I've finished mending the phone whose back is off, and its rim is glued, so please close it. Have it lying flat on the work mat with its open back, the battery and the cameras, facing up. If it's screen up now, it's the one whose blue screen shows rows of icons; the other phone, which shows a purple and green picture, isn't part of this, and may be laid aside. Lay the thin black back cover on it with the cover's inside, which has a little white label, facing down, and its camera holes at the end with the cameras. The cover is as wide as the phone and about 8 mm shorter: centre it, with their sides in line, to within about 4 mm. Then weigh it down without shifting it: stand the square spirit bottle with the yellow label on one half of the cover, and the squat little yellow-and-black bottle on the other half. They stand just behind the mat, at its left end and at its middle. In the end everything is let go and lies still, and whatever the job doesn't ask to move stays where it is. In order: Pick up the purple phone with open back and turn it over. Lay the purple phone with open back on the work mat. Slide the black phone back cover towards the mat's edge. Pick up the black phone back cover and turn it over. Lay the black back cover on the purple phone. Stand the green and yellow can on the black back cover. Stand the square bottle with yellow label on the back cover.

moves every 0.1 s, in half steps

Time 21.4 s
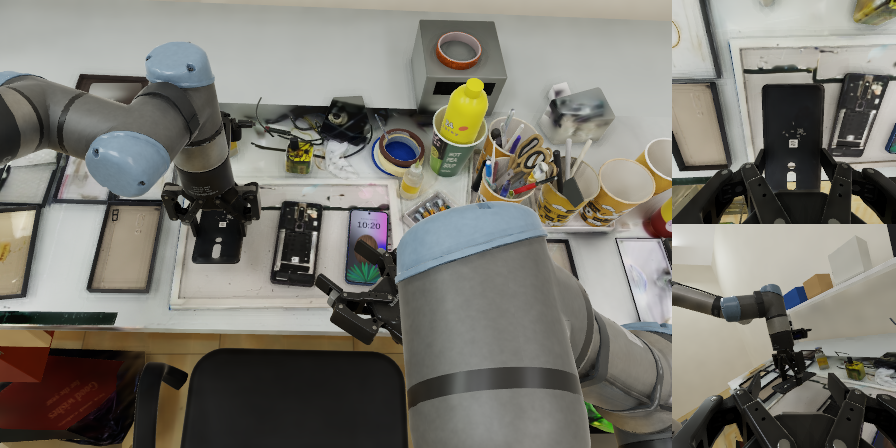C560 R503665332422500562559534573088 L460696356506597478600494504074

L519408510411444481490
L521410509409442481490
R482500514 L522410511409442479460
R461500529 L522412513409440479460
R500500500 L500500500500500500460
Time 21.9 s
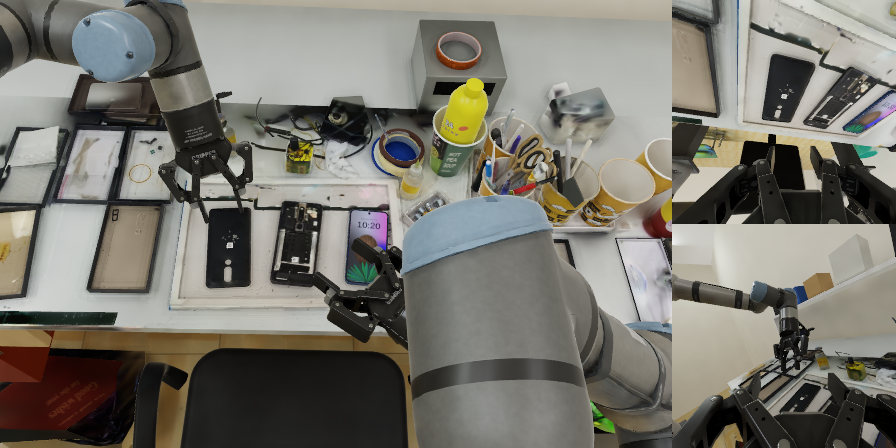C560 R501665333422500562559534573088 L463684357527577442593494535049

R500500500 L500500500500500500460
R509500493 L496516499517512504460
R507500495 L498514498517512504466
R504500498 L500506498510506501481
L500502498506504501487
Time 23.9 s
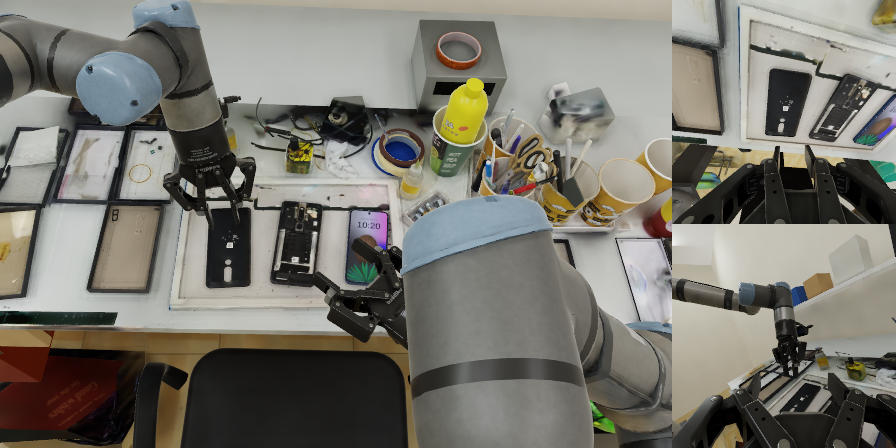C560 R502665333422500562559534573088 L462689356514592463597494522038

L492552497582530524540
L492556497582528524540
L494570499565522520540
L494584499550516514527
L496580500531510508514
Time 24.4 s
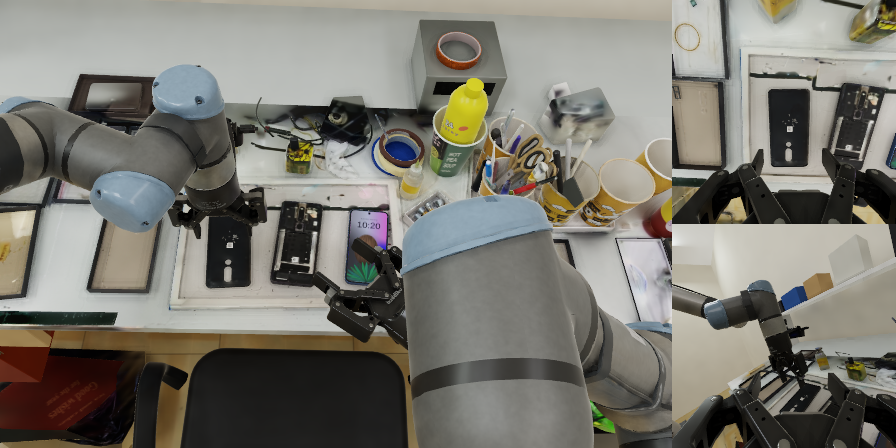C560 R502665333422500562559534573088 L461699356501600498600499507082

L496576500519506506509
L498556498508502503500
L498536498
L498520498
L498512498
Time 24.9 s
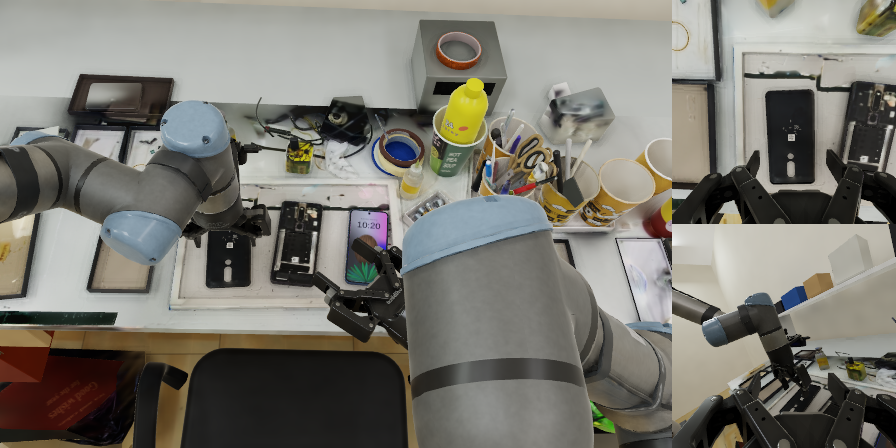C560 R502665333422500562559534573088 L461707356499600504600500505088

L498506498
L500504500
hold
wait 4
L500518500
L500540498498500500500
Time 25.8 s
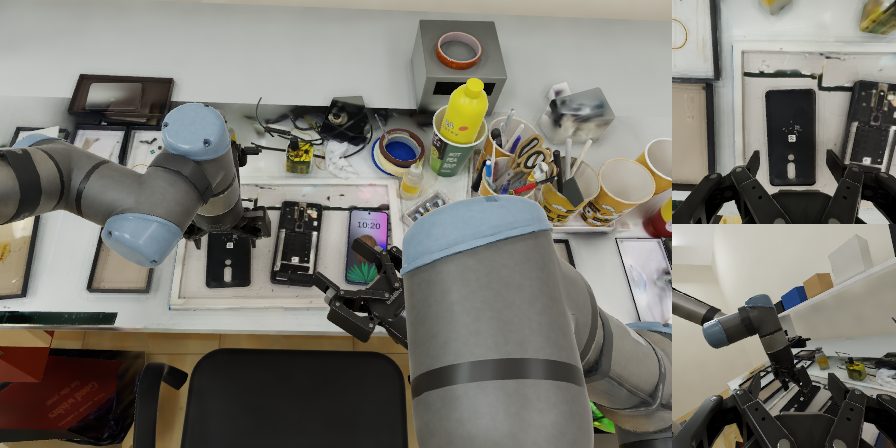C560 R502665333422500562559534573088 L461708356499600504600501505088

L500550498
L500556496
L500544498
L500530498
L500518498
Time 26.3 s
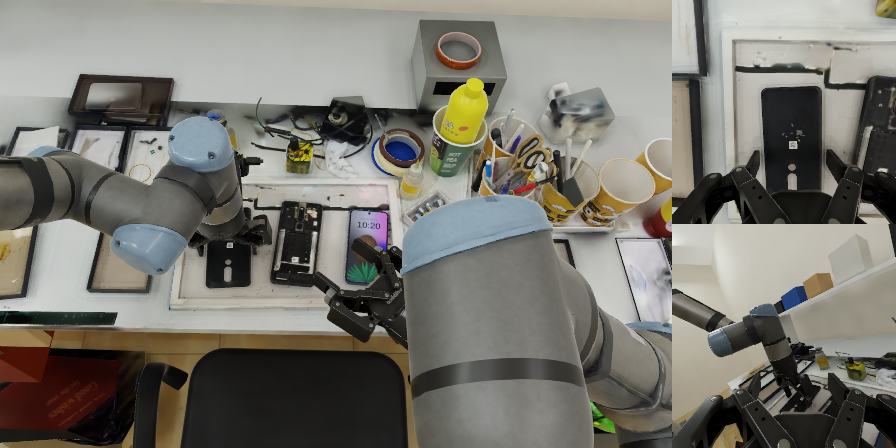C560 R502665333422500562559534573088 L461715356499600503600501505088

L500510498
L500506498
hold
hold
hold
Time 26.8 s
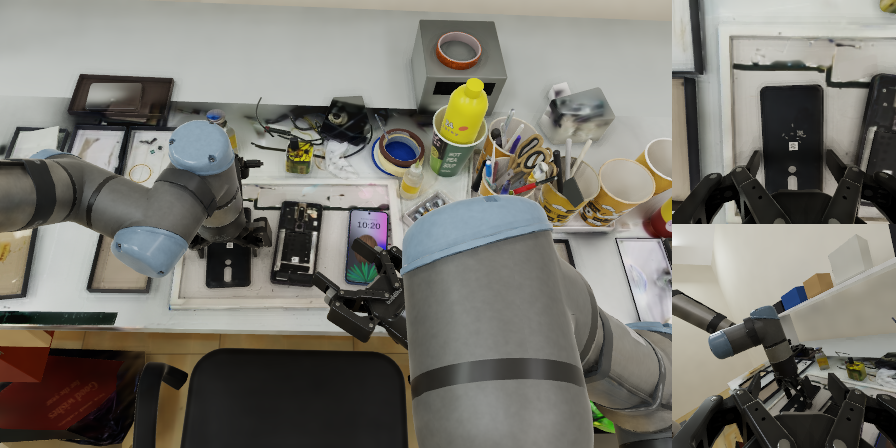C560 R502665333422500562559534573088 L461716356499600503600501505088

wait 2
L500494500496496499500
L502492498494494497500
L500492498494494497500
L500492500496496499500
L500492502498496498460
L500494502498498500460
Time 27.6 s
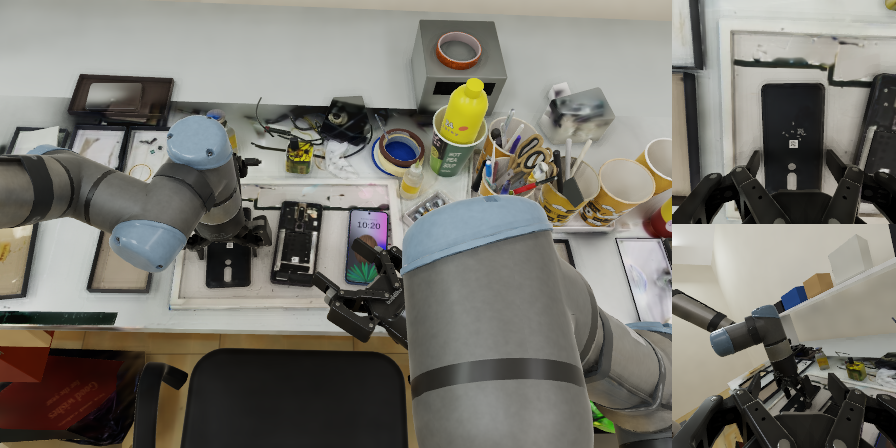C560 R502665333422500562559534573088 L461715355500600500600500508088

L500496504500498500460
L500496502
L500498502500500500460
L500500502500500500460
L500500500500500500460
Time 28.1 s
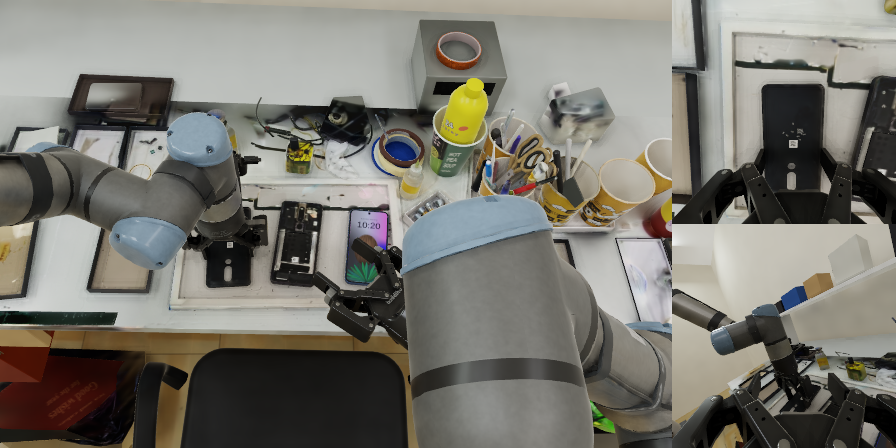C560 R502665333422500562559534573088 L461715355500600500600500508074

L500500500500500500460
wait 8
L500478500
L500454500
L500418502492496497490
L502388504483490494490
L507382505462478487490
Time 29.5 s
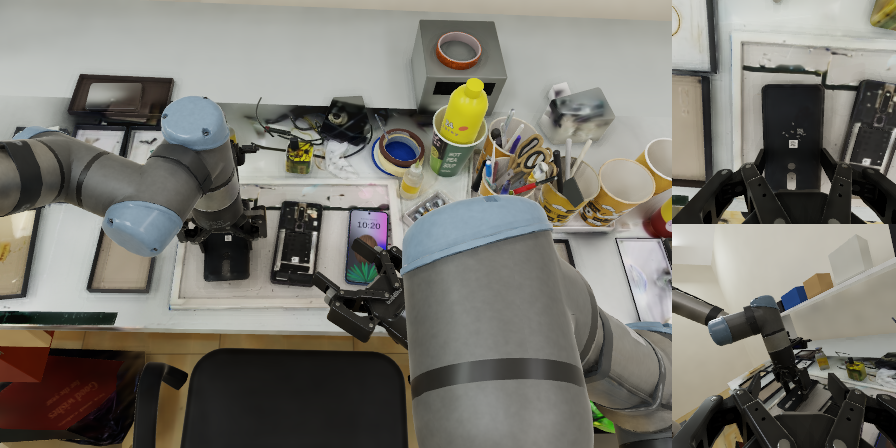C560 R502665333422500562559534573088 L461707355501600497600499510072

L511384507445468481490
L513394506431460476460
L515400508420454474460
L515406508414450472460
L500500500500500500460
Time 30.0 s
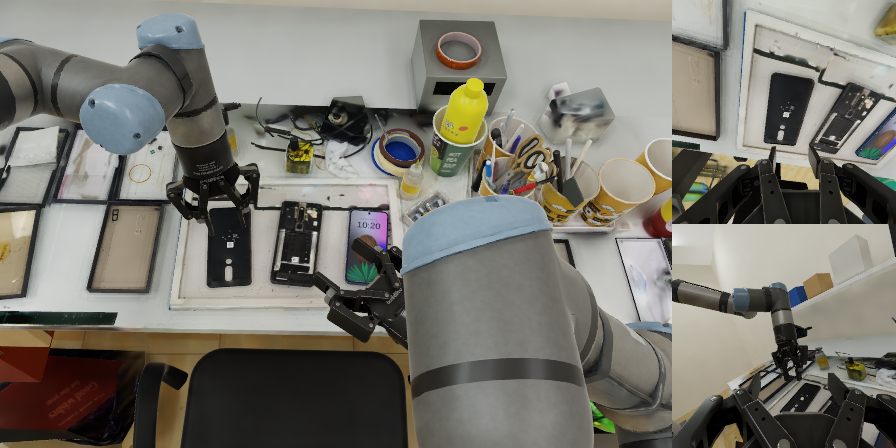C560 R502665333422500562559534573088 L463692356516592465595495530042

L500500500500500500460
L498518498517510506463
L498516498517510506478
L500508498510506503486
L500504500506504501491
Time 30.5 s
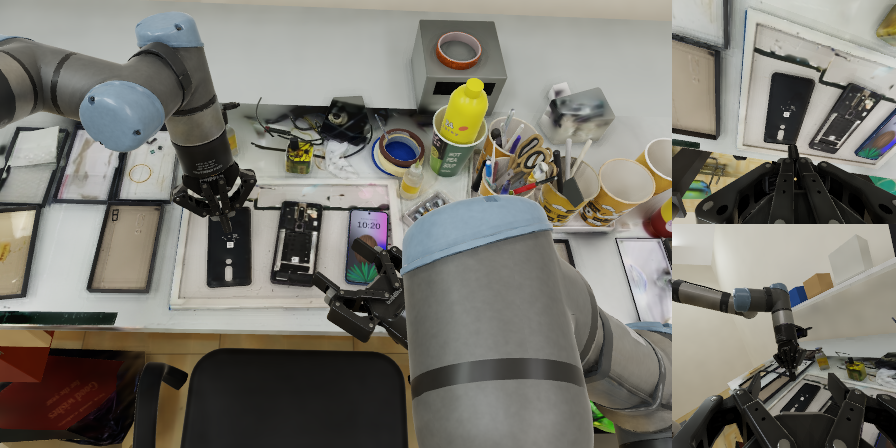C560 R502665333422500562559534573088 L463693356515593467596495529001

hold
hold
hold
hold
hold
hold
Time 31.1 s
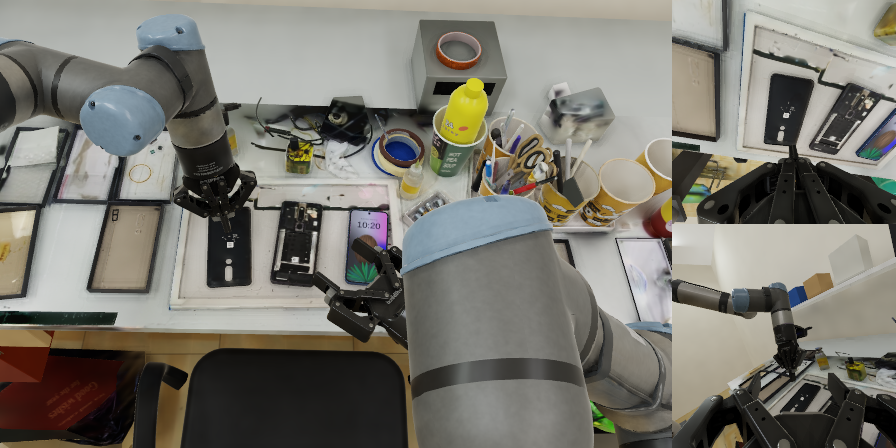C560 R502665333422500562559534573088 L463693356514594469596495527000

L498506498511506505528
L496516497523512507528
L493528495540520515540
L491538493555528519540
L491552495555528519540
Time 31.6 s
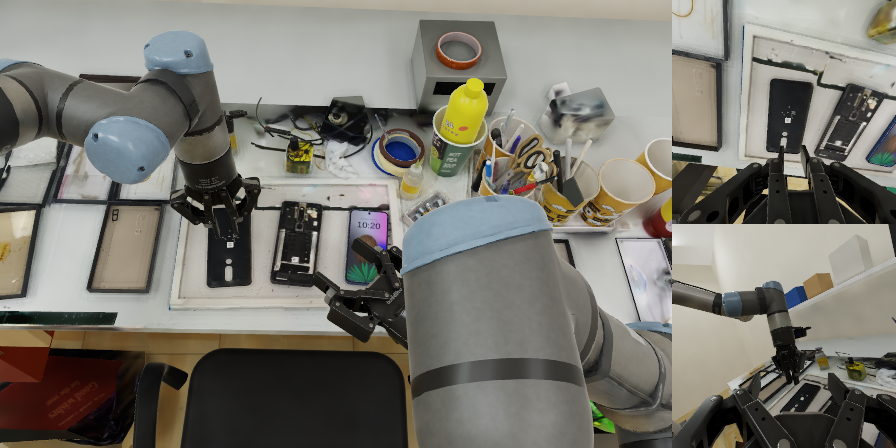C560 R502665333422500562559534573088 L462695356509597478598496521026

L491562495551526518540
L494562497536518512540
L496560499521512507540
L498544498513506504540
L500532498504502501527
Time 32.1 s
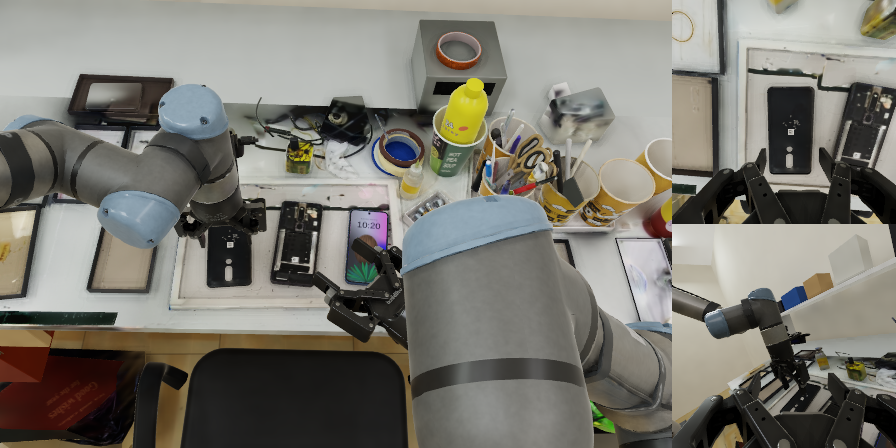C560 R502665333422500562559534573088 L461704355500600498599500510075

L500520498502502502515
L500510498500500500509
L500506498
L500504500
hold
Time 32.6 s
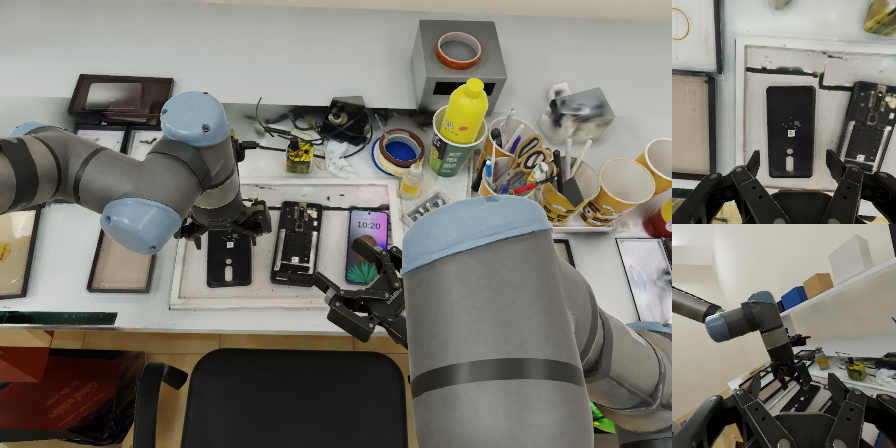C560 R502665333422500562559534573088 L461706355500600499600500510087

hold
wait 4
L498514500
L498528500
L498540500
L498550500
